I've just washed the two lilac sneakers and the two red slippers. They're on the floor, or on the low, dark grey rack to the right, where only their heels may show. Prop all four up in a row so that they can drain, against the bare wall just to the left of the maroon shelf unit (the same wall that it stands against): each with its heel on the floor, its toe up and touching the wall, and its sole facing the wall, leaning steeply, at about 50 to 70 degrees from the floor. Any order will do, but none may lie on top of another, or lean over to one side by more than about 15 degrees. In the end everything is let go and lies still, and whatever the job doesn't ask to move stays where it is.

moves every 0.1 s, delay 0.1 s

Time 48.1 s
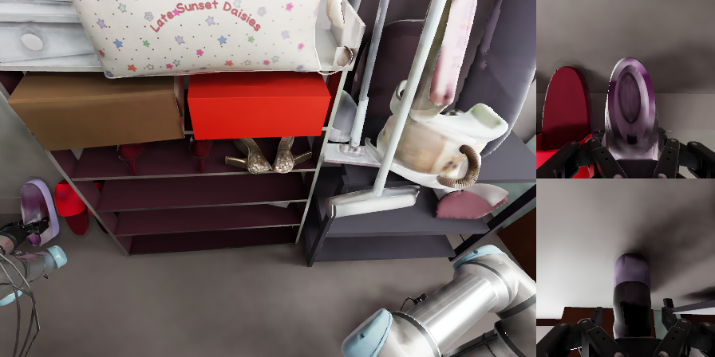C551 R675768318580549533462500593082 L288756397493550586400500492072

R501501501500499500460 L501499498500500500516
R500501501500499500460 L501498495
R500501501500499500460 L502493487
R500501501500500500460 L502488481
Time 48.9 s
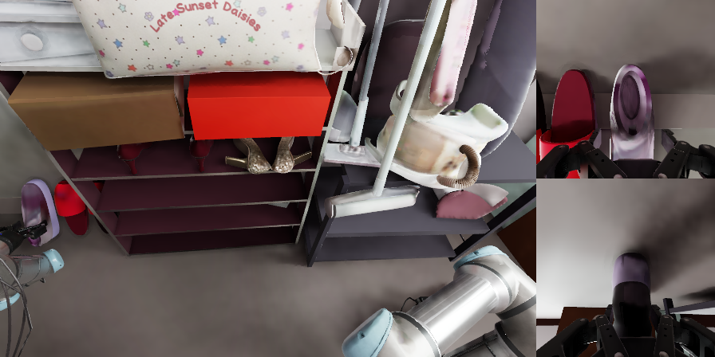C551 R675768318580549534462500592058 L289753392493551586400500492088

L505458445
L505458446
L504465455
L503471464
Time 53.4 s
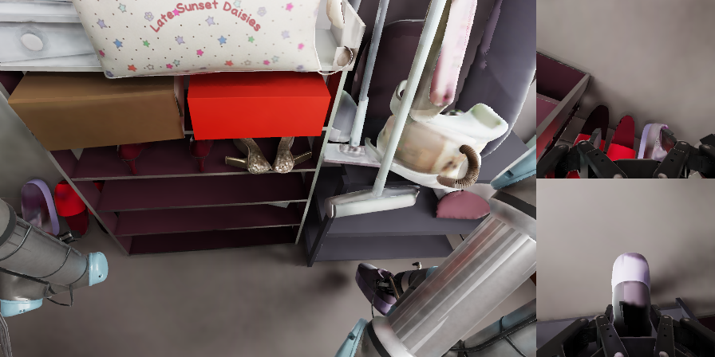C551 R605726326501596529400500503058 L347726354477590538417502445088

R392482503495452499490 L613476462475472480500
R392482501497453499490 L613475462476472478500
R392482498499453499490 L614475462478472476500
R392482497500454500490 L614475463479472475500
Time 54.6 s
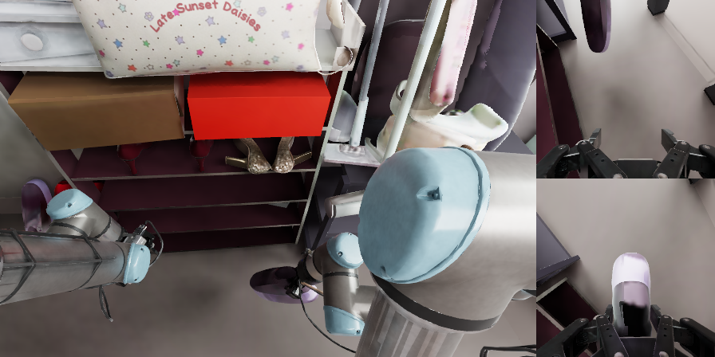C551 R527714325473596511457499410058 L429709328534594492474502404088

R400480486502459507490 L607474470495474470500
R407481487502462506490 L599476471496476471500
R425484489501470505490 L579481475497481477500
R441487491501476504490 L562484480498485481500
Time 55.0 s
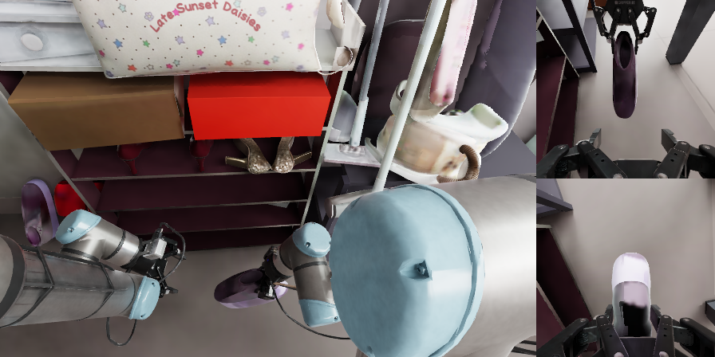C551 R506710322466594504486499401058 L452703322555584498494502400088

R461491494501485503490 L541489486498491488500
R476494496500491502490 L525493491499495492500
R487497498500495501490 L513497494499497496500
R494498499 L507499497
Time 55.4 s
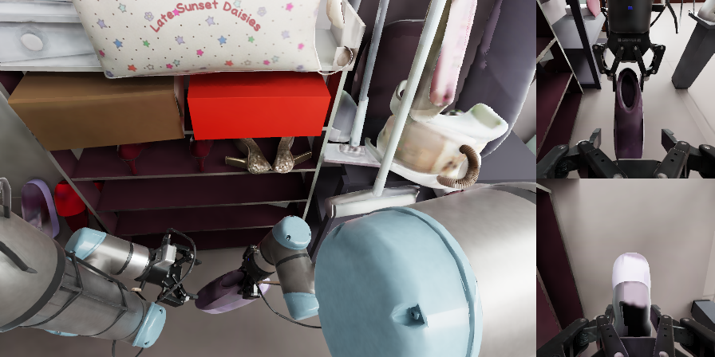C551 R492707320463593498505499400058 L466700318567574504506500400088

R497499499 L503500498
R498499499 L502501499
hold
hold
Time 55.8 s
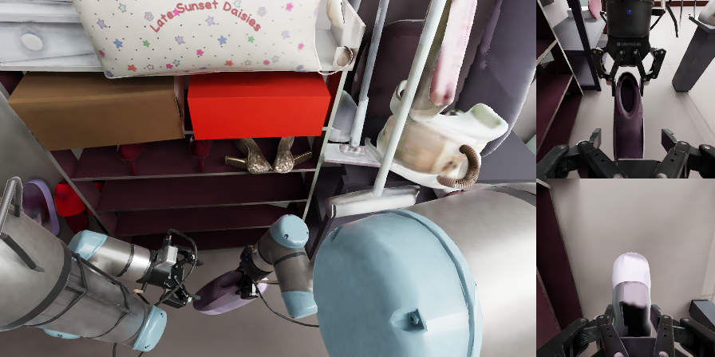C551 R491707320463593497506499400058 L468699317568574505507500400088

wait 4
L503504500
L506508501
L514519502500500501500
L522529503500499502500
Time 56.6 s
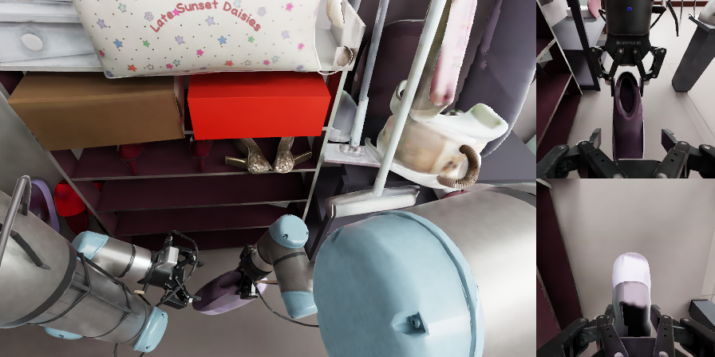C551 R491707320463593497507499400058 L468701317568574504507499400088

L529537504
L535542504
L535541503
L534539503
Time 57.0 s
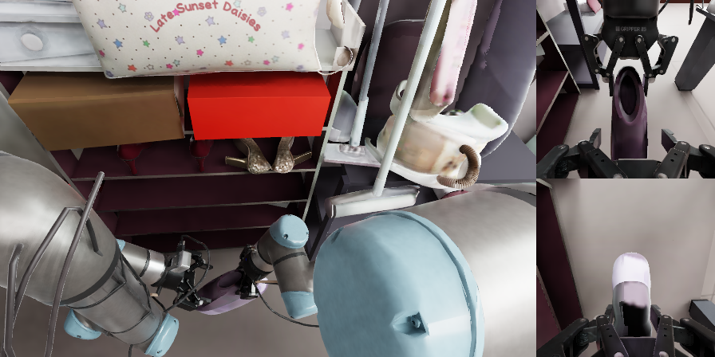C551 R491707320463593497507499400058 L473707318567575504508499400088

L529533502
L524528502
L518521502
L513515501
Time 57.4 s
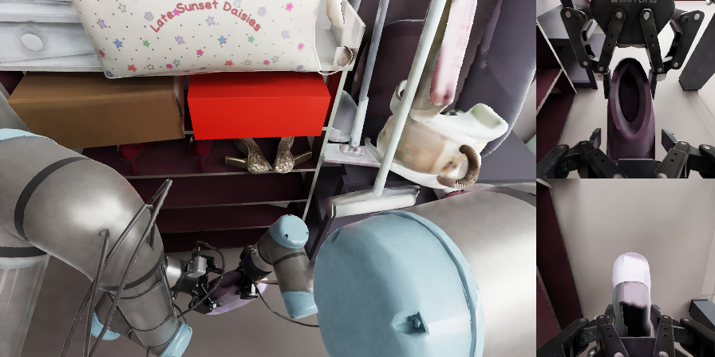C551 R491707320463593497507499400058 L481716318566575505508499400088

L508509501
L505505501
L503503501501500500460
L502502501501500500460
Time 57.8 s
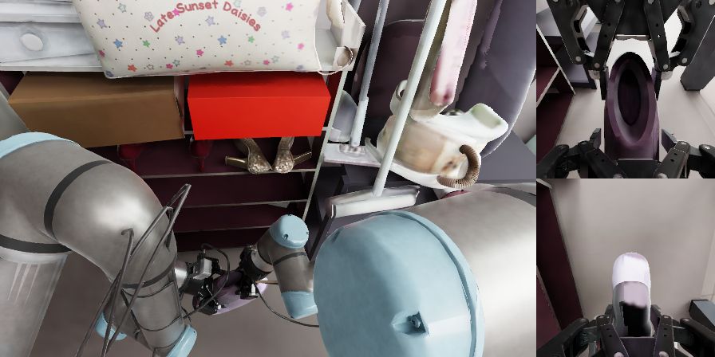C551 R491707320463593497507499400058 L484720319566575505508499400088

L501501501501500500460
hold
L500500500500500500460
L500500500500500500460
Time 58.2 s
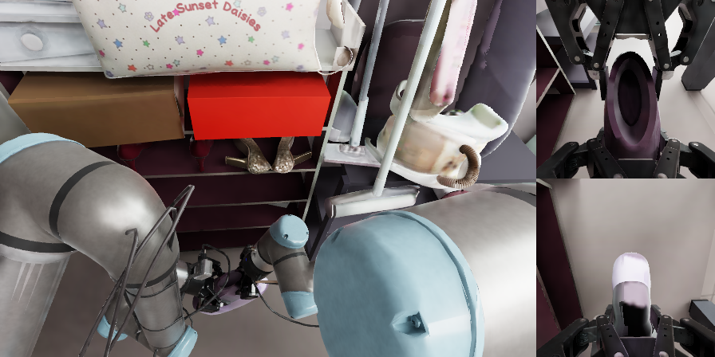C551 R491707320463593497507499400058 L485720319566575505508500400074

L500500500500500500460
R500500500500500500529 L500500500500500500460
R500500500500500500529
R500500500500500500529
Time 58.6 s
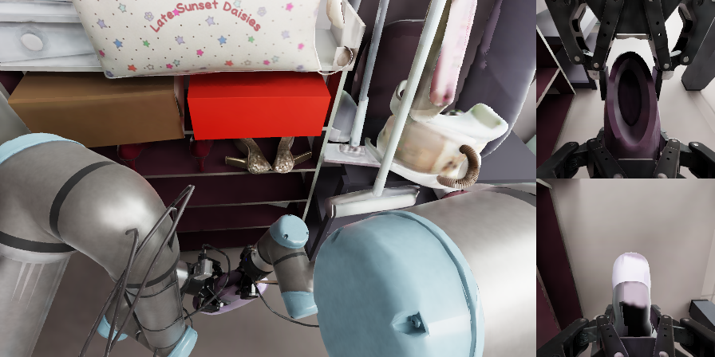C551 R491707320463593497507499400058 L485720319566575505508500400074

R500500500500500500529
R502495500500500500528
R504490501500500500512
R509478501 L496500500
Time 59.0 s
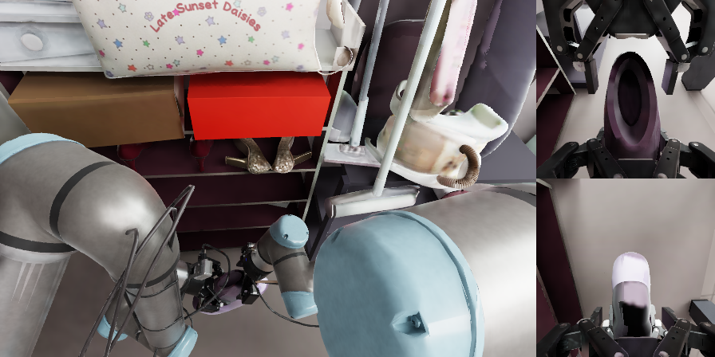C551 R491706320463593497507499400087 L485720319566575505508500400074

R513468501 L492499500500501501490
R518454501 L480499500500502502490
R522444501 L470498501500503503490
R523442501 L455498502500505506490
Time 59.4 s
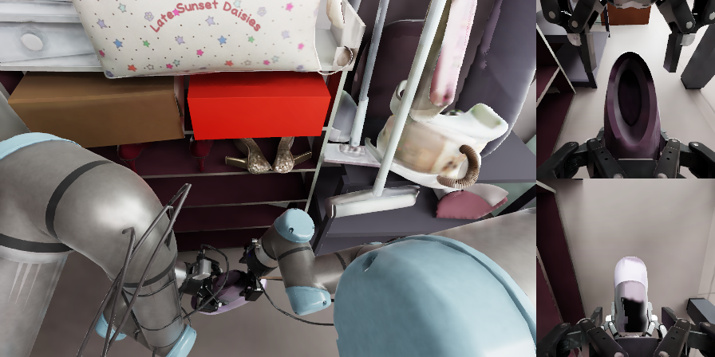C551 R494700321463593497507499400087 L483720319566575505507500400074

R523442501 L443499503499507507490
R519452501 L430500505500509510490
R516461501 L419501507500511513490
R510474501 L408502510500513515490
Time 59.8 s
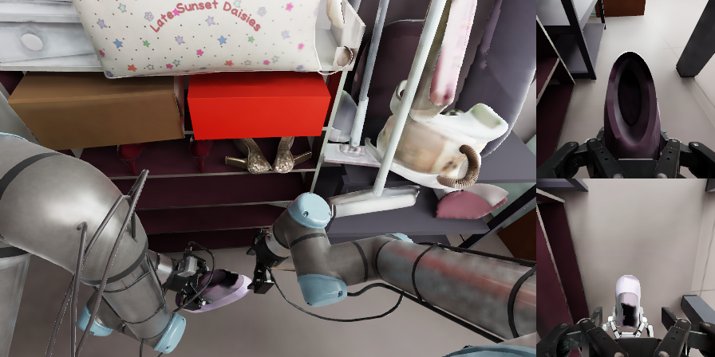C551 R499686321463593497507499400087 L470721320561579501502500400074

R507484501 L399503511501515517490
R504491501 L391504513501516519490
R502495500 L386504514502517520490
R501497500 L383505515503518521490
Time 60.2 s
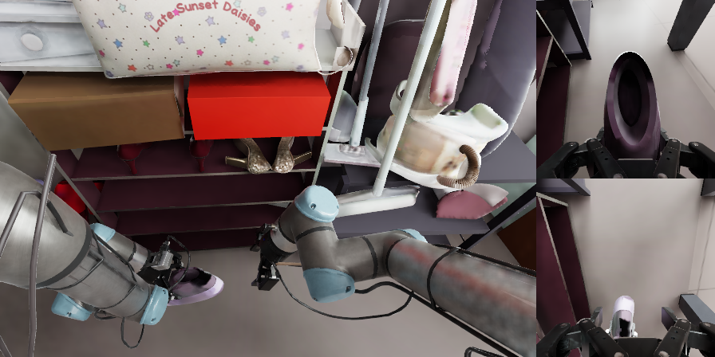C551 R501682321463593497507499400087 L447722323549587496491500400074

L381505515504518521490
L380506516505519522490
L380506517506519522490
L380506518507520523490
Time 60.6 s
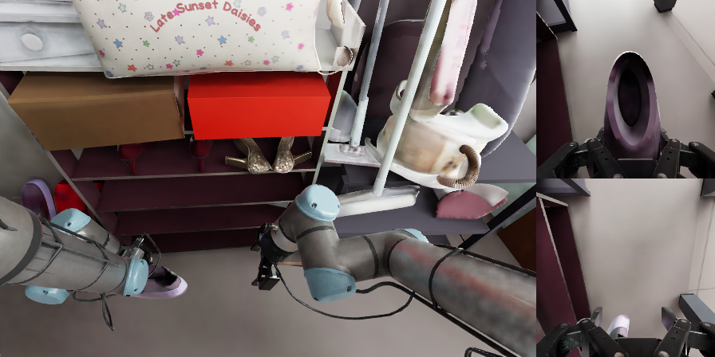C551 R501681321463593497507499400087 L419724327532594493476501403074

L380506519508521523490
L380507520509521524490
L380509520510522524490
L380509522511522524490
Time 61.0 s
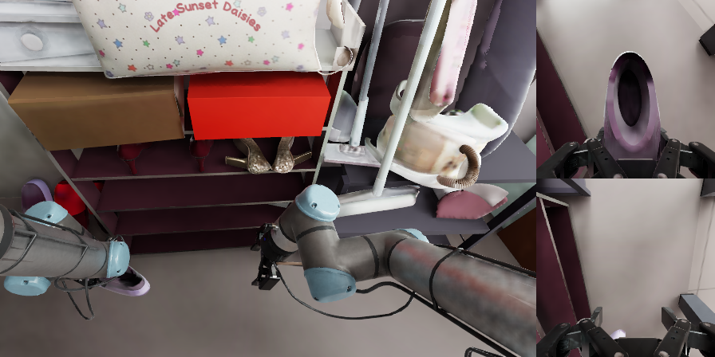C551 R501681321463593497507499400087 L390725332513599496459501409074

L380509523513523523490
L381509523514523523490
L381510524515523522490
L381510524516522521490
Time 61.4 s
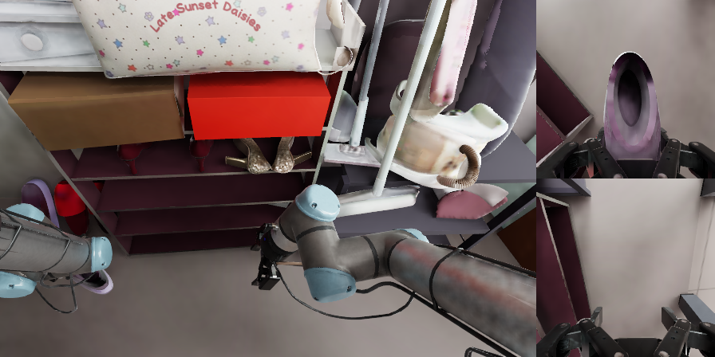C551 R501681321463593497507499400087 L362728338494600506443501418074

L381510524517522521490
L382510525518521520490
L382511525518521519490
L383511526519521518490
